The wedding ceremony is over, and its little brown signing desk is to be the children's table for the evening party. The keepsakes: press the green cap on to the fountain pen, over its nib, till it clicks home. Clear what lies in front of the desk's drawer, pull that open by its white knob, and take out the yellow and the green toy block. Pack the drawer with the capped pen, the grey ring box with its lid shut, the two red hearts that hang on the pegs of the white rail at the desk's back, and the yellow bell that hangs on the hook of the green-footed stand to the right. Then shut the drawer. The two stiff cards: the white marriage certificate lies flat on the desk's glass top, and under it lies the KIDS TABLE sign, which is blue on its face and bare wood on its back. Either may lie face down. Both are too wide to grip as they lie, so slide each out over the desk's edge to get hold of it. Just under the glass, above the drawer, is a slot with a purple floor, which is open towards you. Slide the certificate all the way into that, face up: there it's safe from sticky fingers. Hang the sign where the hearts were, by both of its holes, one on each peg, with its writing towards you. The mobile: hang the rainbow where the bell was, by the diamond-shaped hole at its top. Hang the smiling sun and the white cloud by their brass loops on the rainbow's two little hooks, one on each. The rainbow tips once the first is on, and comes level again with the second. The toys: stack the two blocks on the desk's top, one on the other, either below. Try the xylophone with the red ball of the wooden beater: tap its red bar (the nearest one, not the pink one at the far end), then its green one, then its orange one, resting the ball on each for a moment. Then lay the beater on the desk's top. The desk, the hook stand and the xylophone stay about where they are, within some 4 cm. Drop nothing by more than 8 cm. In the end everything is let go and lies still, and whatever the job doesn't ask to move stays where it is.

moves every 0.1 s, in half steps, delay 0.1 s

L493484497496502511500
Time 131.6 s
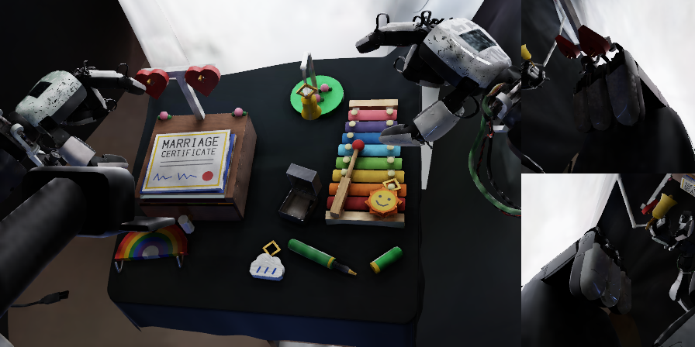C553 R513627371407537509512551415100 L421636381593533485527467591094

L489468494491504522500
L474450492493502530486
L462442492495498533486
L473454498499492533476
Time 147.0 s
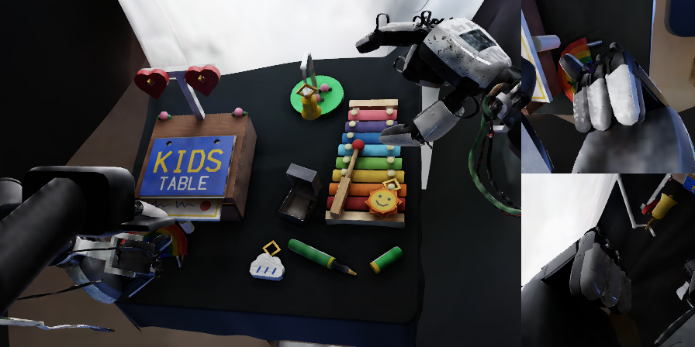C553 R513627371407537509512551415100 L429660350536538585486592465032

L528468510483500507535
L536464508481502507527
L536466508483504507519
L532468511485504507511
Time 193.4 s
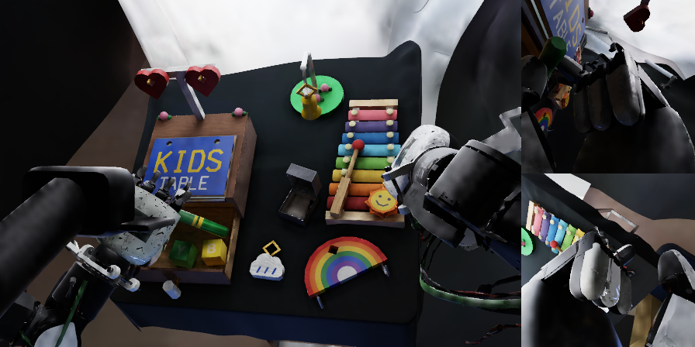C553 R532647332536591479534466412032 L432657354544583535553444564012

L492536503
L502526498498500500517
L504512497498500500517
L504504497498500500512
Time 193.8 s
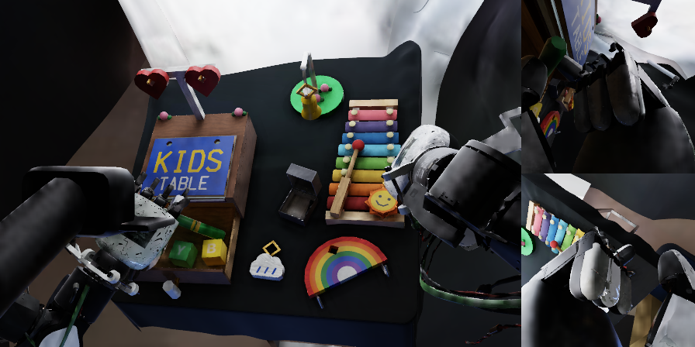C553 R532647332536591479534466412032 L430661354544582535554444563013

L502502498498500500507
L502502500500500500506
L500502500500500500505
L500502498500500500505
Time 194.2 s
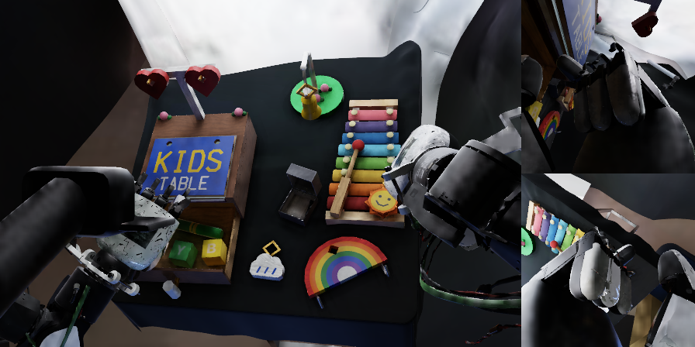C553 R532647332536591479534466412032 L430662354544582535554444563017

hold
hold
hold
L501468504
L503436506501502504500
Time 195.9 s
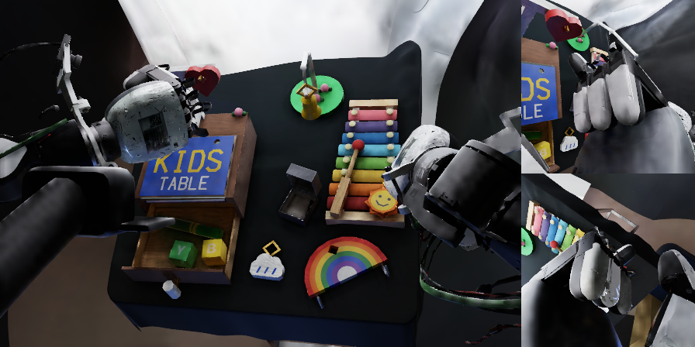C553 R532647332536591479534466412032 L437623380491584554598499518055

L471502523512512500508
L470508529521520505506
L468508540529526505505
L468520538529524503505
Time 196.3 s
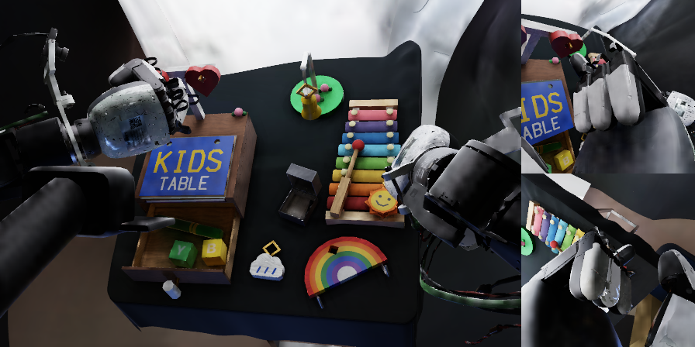C553 R532647332536591479534466412032 L434621385500574567600498503059

L473526535531522501500
L483528521522518500500
L490528512516514499500
L497518505508506501500
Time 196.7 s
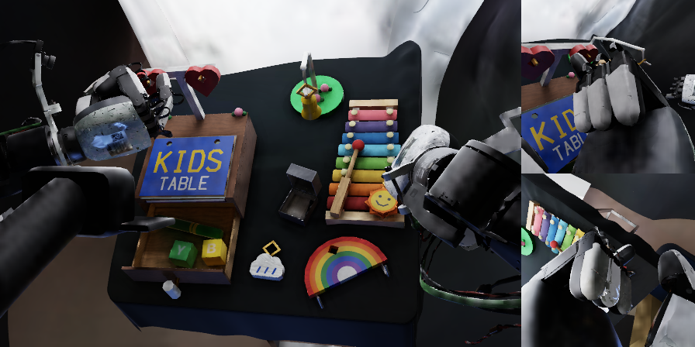C553 R532647332536591479534466412032 L428624391508558581599500490060

L500512500
hold
hold
hold
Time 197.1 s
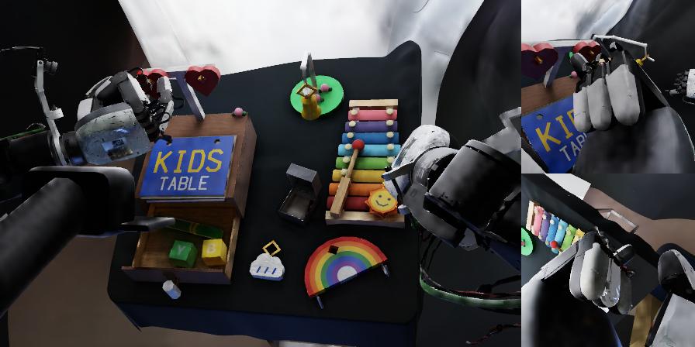C553 R532647332536591479534466412032 L428625392509557582599501488060

L506508513498502500507
L511516527496504501507
L510520535498502500506
L508522535502500500505
L508518523500500500493
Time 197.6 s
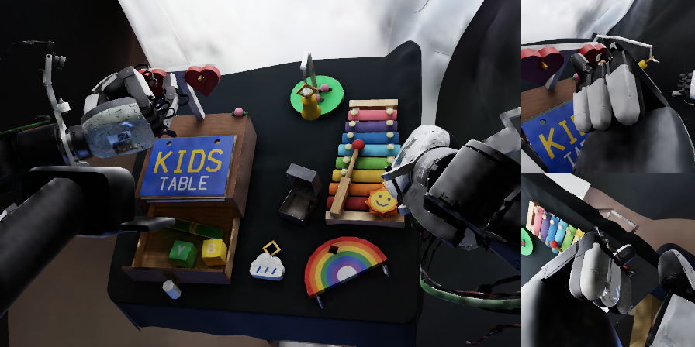C553 R532647332536591479534466412032 L429628396510558581599501487063

L508512511500502500493
L505506503500500500460
L502504502500500500460
L500502500500500500460
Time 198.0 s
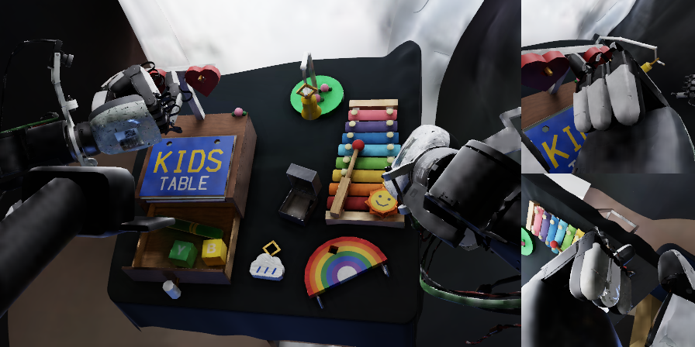C553 R532647332536591479534466412032 L430630398510558581599501487050

L500502500500500500460
L500502500500500500460
hold
hold
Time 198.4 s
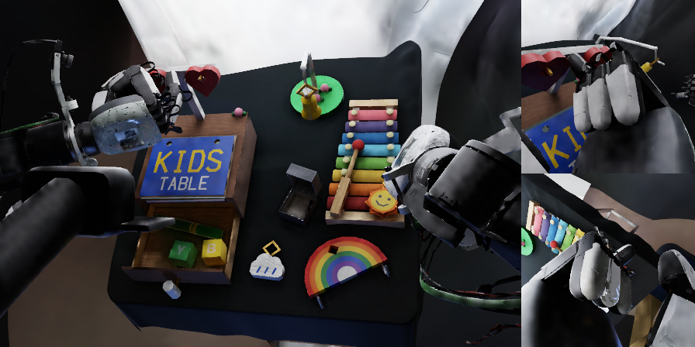C553 R532647332536591479534466412032 L430630398511558581599501486050

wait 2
L499496484
L497490470
L496494452494502499490
L496500440488502500490
L508522424472502501490
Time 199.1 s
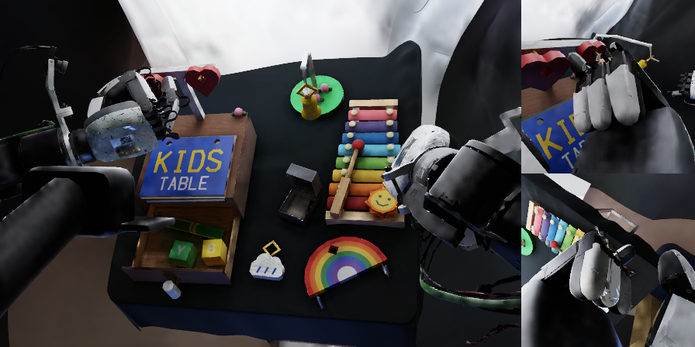C553 R532647332536591479534466412032 L429629393511559580599500487050

L522538411457504499490
L534538397453502500490
L537534391453500500490
L536542389454500502490
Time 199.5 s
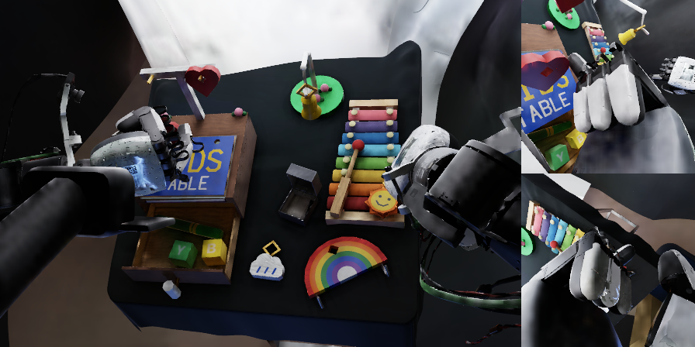C553 R532647332536591479534466412032 L435638375512581557599495486050

L537548393456502503490
L534558421460502503490
L530566448464500502490
L523560478474500502490
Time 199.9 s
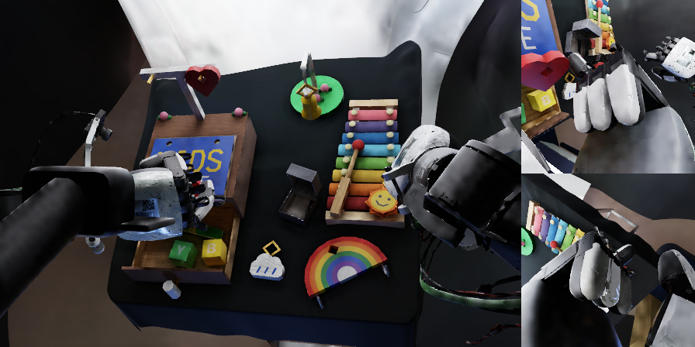C553 R532647332536591479534466412032 L441648357512595530599492488050

L521550492482502501490
L514526500492502499490
L508510501
hold
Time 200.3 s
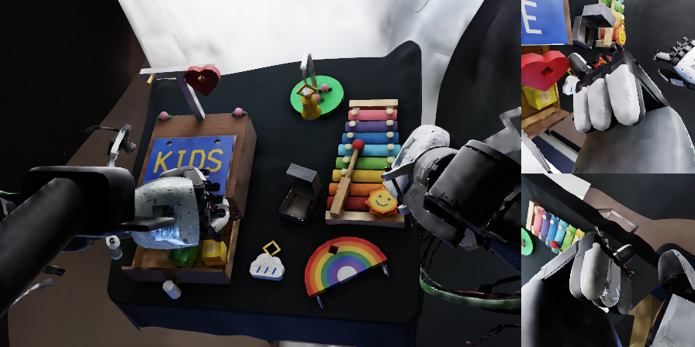C553 R532647332536591479534466412032 L444656355510598520599491490050

hold
hold
hold
L498504500501502504490
L498510500500506510490
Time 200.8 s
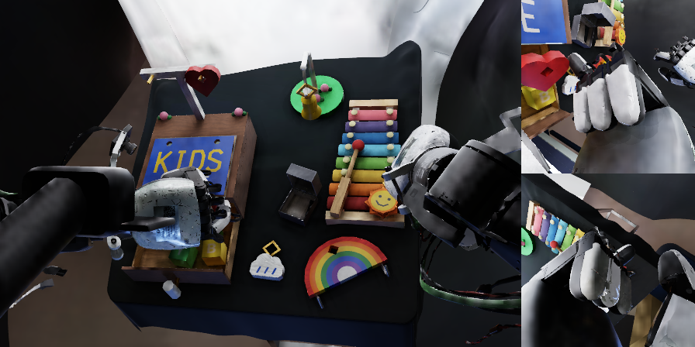C553 R532647332536591479534466412032 L444657355510598519599492489050

L500516502499506508490
L501518506501502506490
L500526502
L502530500
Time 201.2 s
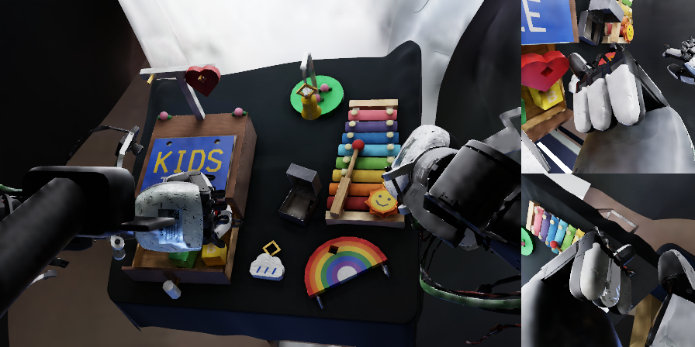C553 R532647332536591479534466412032 L444660355506598519599496486050

L502522498498500500520
L502510498500500500520
L502502498500502500515
L502502498498500500509
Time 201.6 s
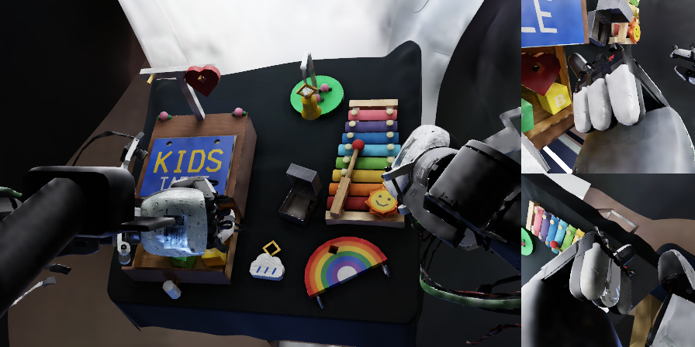C553 R532647332536591479534466412032 L444663356505598519599497486055

L502500500500500500507
L500500500500500500506
L500500500500500500505
L500500500500500500505
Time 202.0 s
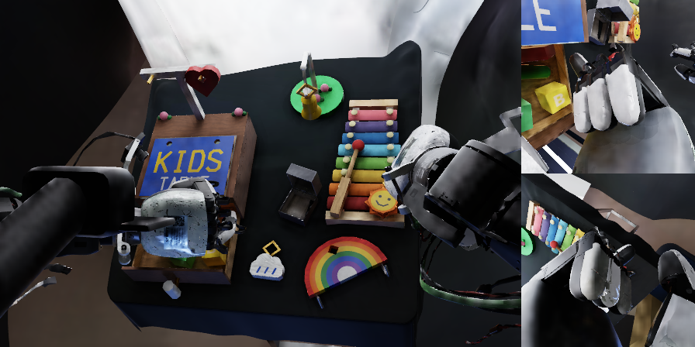C553 R532647332536591479534466412032 L444663355505598519599497486058

L500472500
L500446500
L504416524526500496505
L506404548548498494505
L504416570550496494507
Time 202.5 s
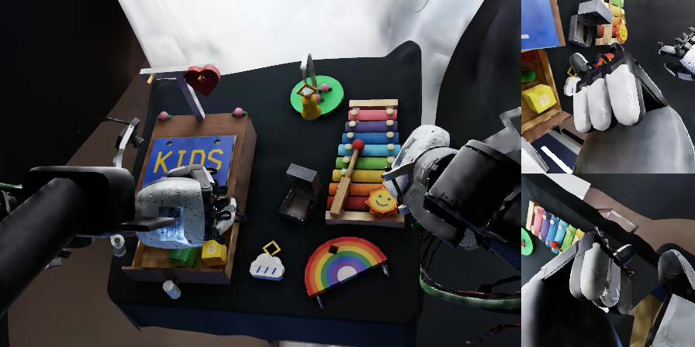C553 R532647332536591479534466412032 L446653357507595529599497483059

L507428590550496494506
L508430600552494493507
L510430598552494493506
L515442579542498495505
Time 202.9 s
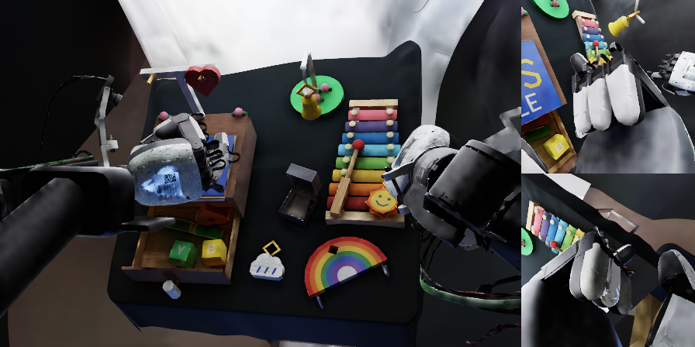C553 R532647332536591479534466412032 L447637375509577563599500486062

L515452566536498496505
L512462551528498495500
L512472535520498497500
L509486517510500498500
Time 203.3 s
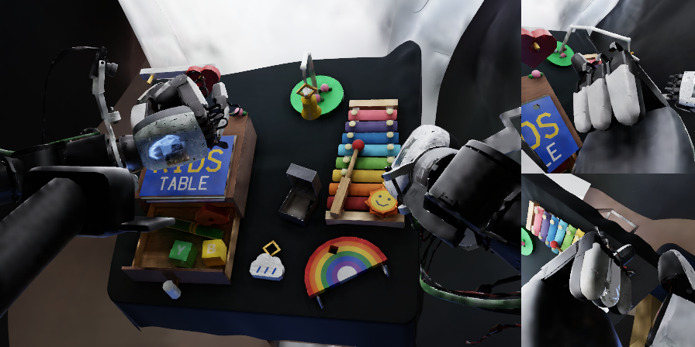C553 R532647332536591479534466412032 L448627387509559580599501488063

L505498505
hold
hold
hold
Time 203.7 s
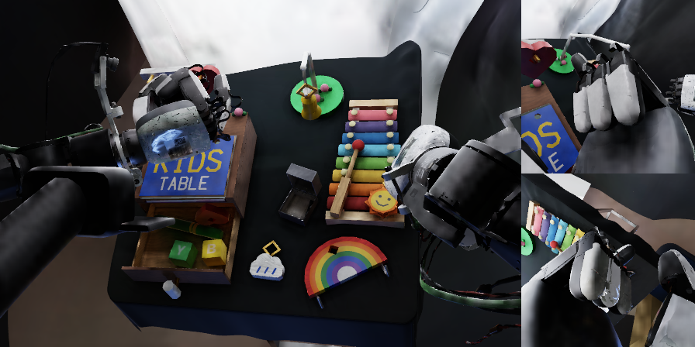C553 R532647332536591479534466412032 L449626389509557581599501488063

hold
L504506513500502498505
L507514529497504496505
L506522537498502498505
L506524537500500500505
L508518523500500500493
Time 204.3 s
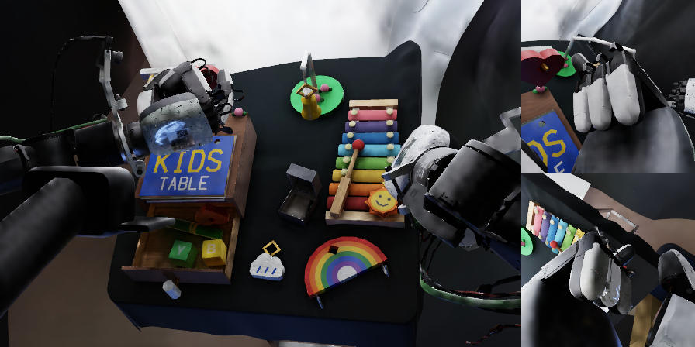C553 R532647332536591479534466412032 L450628394511558581599499487064

L508512509500500500493
L507508503500500500460
L506508501498500500460
L510504498498502498460
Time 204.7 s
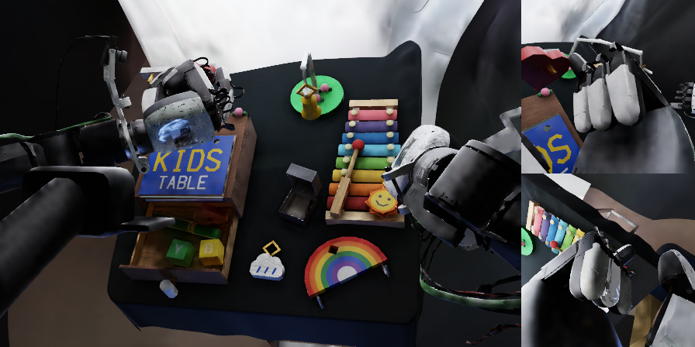C553 R532647332536591479534466412032 L450630395512557581599499486051

L502502500500500500460
L498502502500500500460
L496500503500500500460
L496500503
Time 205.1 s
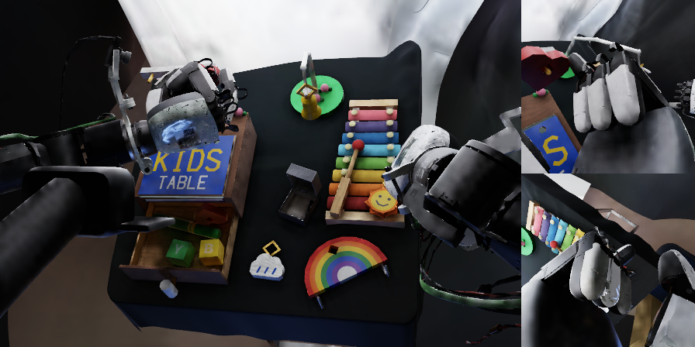C553 R532647332536591479534466412032 L451630395513558581599499485051

hold
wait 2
L498496486
L495492468
L491496449494500501490
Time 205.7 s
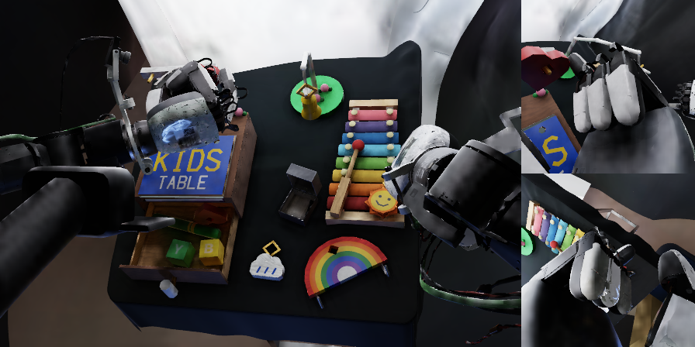C553 R532647332536591479534466412032 L451630395512558581599498486050

L486502439488500502490
L469520424474496504490
L453536413461492507490
L437538401455490508490
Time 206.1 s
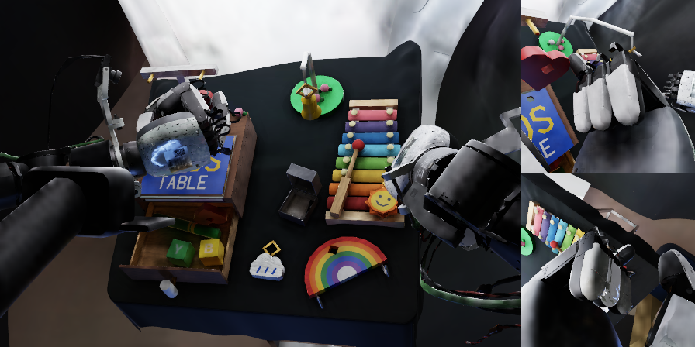C553 R532647332536591479534466412032 L447633383510569572599498489050

L426534399455486508490
L427540403455484510490
L432548406453486512490
L442558435459488511490
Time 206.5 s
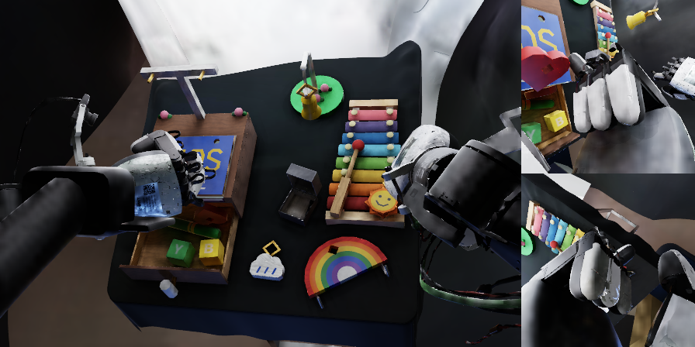C553 R532647332536591479534466412032 L435643364501590544600500499050

L453562463467488510490
L467556487477490506490
L484546499485494505490
L498528498490498502490
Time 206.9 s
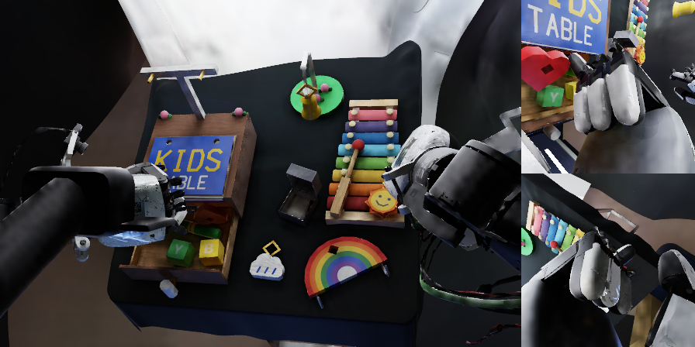C553 R532647332536591479534466412032 L426654358492597524599507508050

L506512497
L508502497
L505500495
L505500495
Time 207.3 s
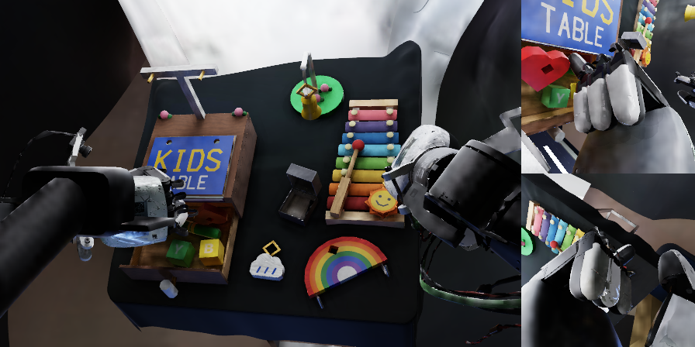C553 R532647332536591479534466412032 L425657358491597521599507509050

L505500495
L506498497
L504498497
hold
hold
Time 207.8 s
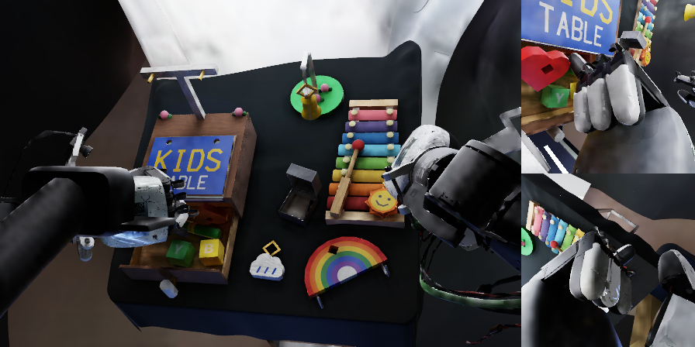C553 R532647332536591479534466412032 L425656358491597521599507508050

L500504500494498499490
L500508500488498500490
L500508502488498500490
L497508509488496500490
L497512509490496500490
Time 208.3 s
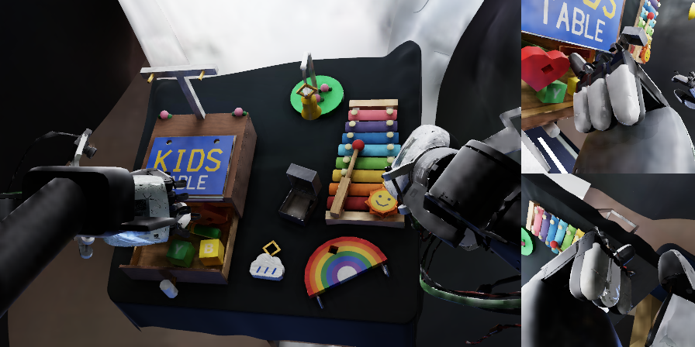C553 R532647332536591479534466412032 L426658357492599511599507508050

L499516508492498501490
L501526504
L503534504
L502526498498500500521
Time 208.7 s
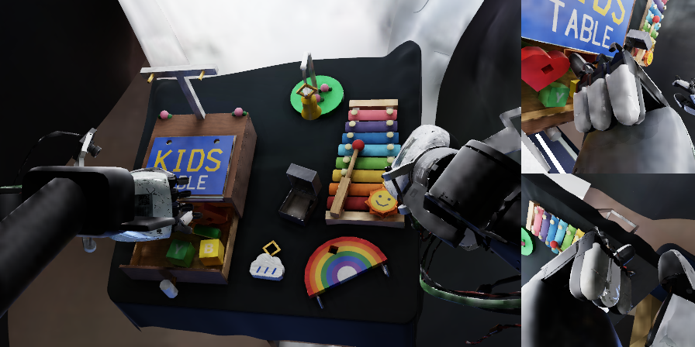C553 R532647332536591479534466412032 L426661358492599508599507510050

L501516494498500500521
L502504498500500498516
L500502498498500498510
L500502500498500500507
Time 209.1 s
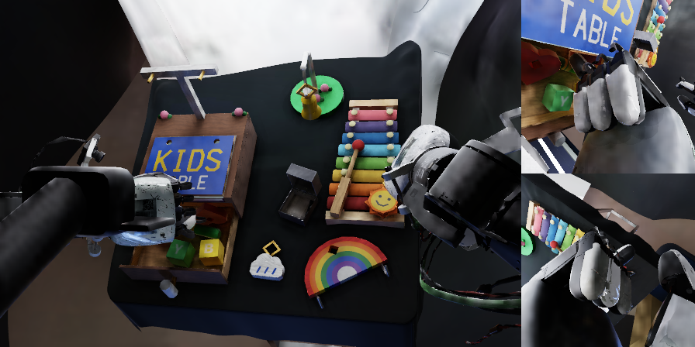C553 R532647332536591479534466412032 L426664358492599507599507510058

L498502502500500502506
L500500500500500500505
L500500500500500500505
hold
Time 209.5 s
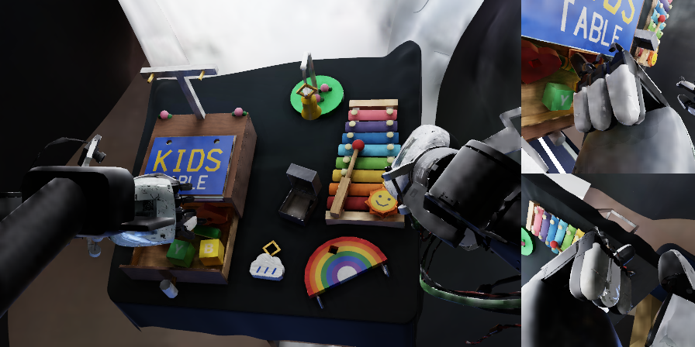C553 R532647332536591479534466412032 L426664358492599507599507509060

L500474500
L500448500
L518418509506490487493
L535400516510480474493
L547428541505478471476
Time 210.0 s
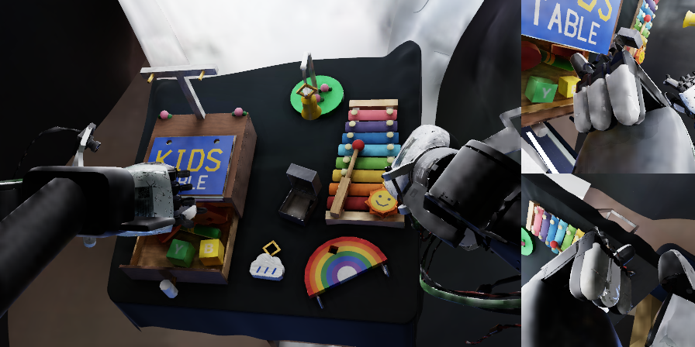C553 R532647332536591479534466412032 L429654358497600506599502513060

L556458566503478469479
L556492582502478473483
L561514577498482476492
L556522556495490481500
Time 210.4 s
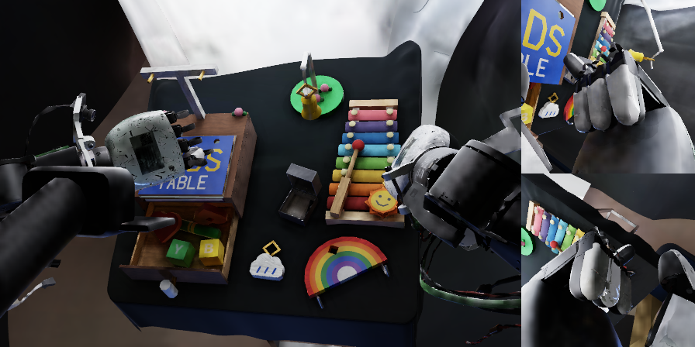C553 R532647332536591479534466412032 L437646371515598511594482530037

L549522538495494485500
L530512521498498490500
L519508503
L508504499
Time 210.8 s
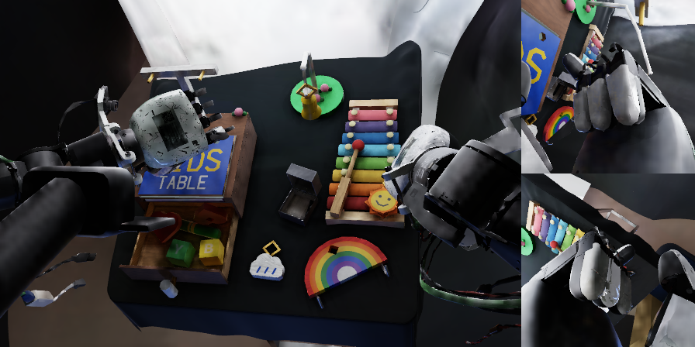C553 R532647332536591479534466412032 L444649378524597509590474535036

hold
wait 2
L498514500
L496528501
L498536500
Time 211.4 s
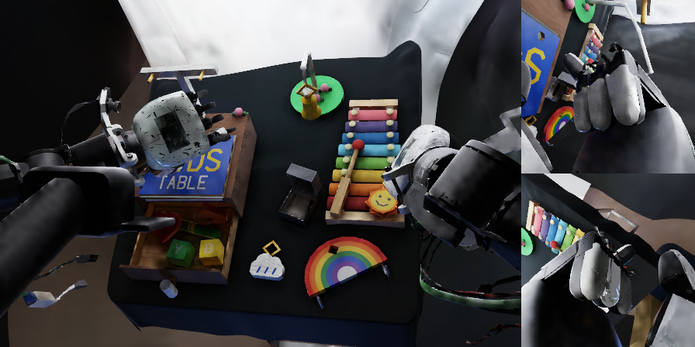C553 R532647332536591479534466412032 L444650379525596510590473534036

L500534498
L504520497
L504510497
L482510499
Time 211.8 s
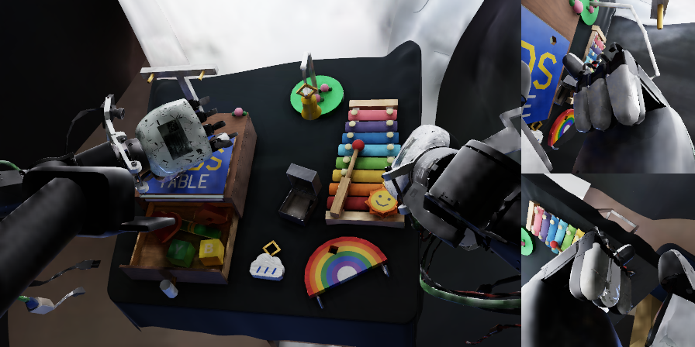C553 R532647332536591479534466412032 L444653379526596511590472534036

L462510500
L446510505
L436512507499496506500
L429512512499496508500
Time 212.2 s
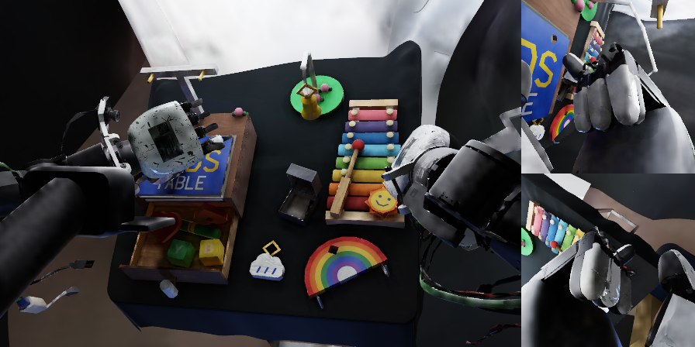C553 R532647332536591479534466412032 L441653379529595510590470531035

L427512512497496509500
L429512514499494508500
L433512513499494508500
L455512508497496507500
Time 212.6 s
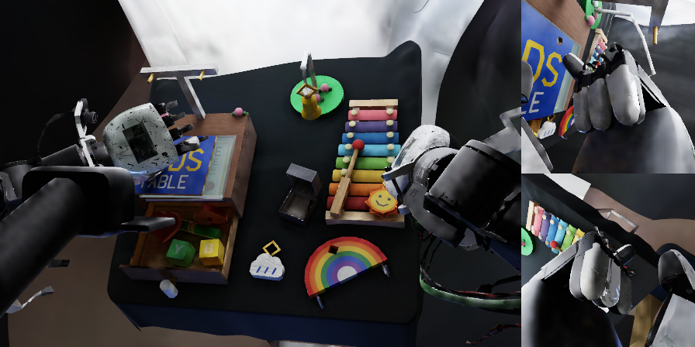C553 R532647332536591479534466412032 L432653380529595510590470532034

L470512505497496509500
L482510503499498506500
L490508500
L490510500
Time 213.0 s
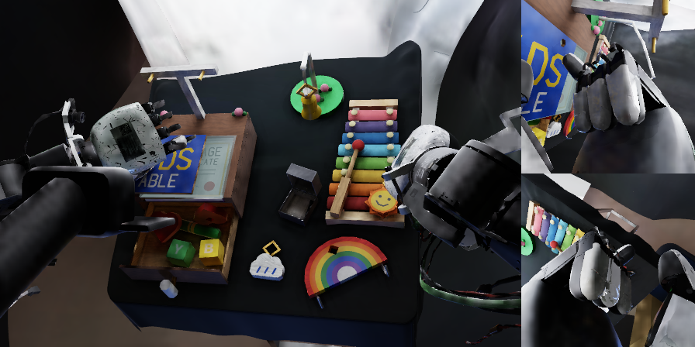C553 R532647332536591479534466412032 L428654381527596511590471533034

L492510499
L492508499
L492508501
L494506501
L494500501
L494494499
L480472499492490501500
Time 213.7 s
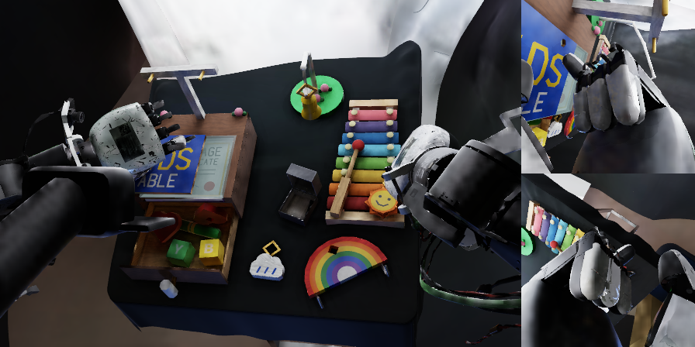C553 R532647332536591479534466412032 L427654381526596510590472533034

L467452497486482500500
L433446509477460494500
L407444524469440487500
L404462542465432487500
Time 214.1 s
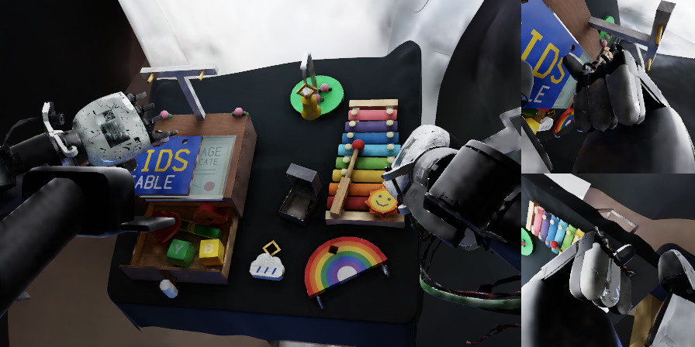C553 R532647332536591479534466412032 L418651380525597497581480555034

L414474559466430489500
L441490562460434488500
L469502556453440486500
L491508544447446485500
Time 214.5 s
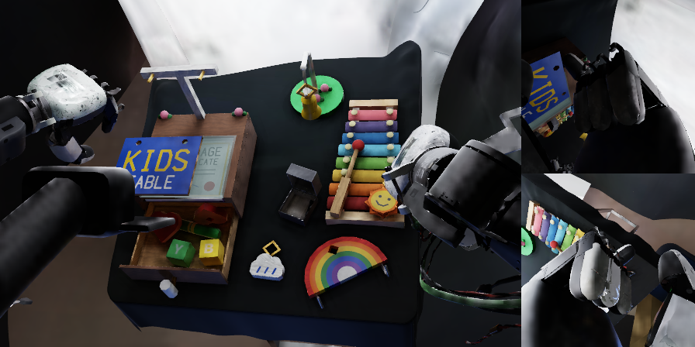C553 R532647332536591479534466412032 L399649389535592483543501590034

L503510532444448483500
L507514519444450483500
L506518511443450485500
L505520505443448487500
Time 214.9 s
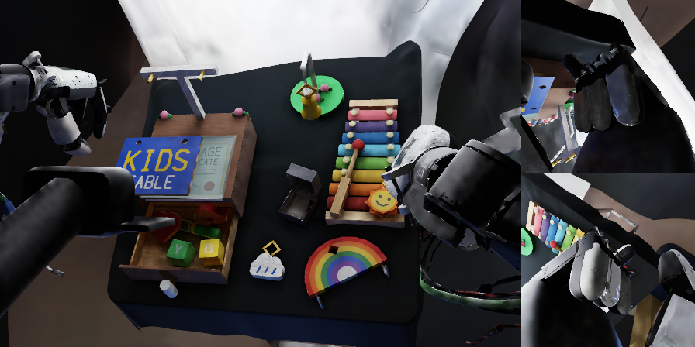C553 R532647332536591479534466412032 L394654391554576464507539592034

L505522505445446487500
L518520501447444486500
L528520497448444490500
L539516491446446491500
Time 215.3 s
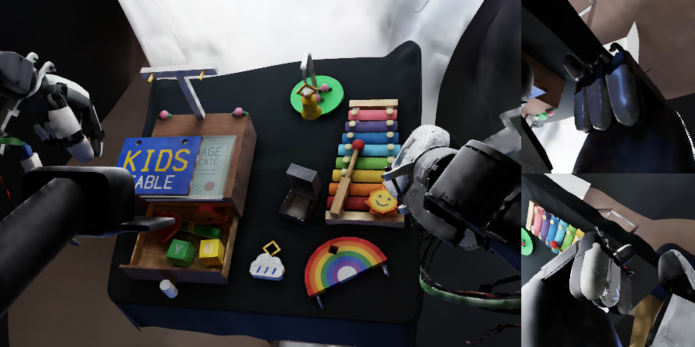C553 R532647332536591479534466412032 L393658388575554463479573564034

L548512486445446489500
L544510487454452489500
L536512486460458492500
L525510492471468497500
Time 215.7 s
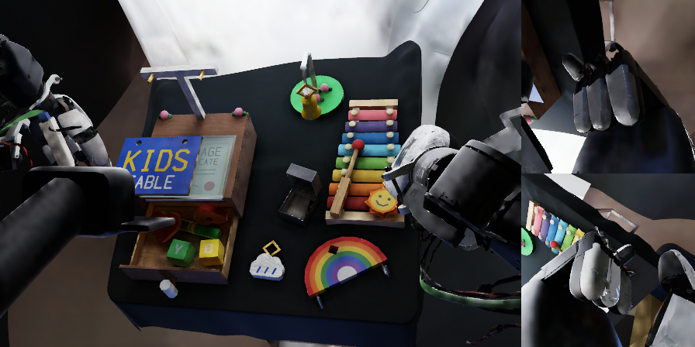C553 R532647332536591479534466412032 L400659383590536478468592521034

L518508497480478499500
L515504506494488499500
L512504510
L508502511506502497500
